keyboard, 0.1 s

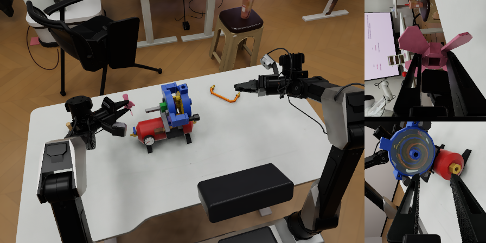R 191 602 555, -96 24 16, 28 86 43, 34. L -201 680 540, 66 27 70, -14 96 -24, 26. Camera 805, 0 82 57, 100 0 0

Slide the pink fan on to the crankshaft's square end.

R> d8 f2 s8 k2 e2 l1 x1 L> d6 r7 s8 i2 e3 l2 x26
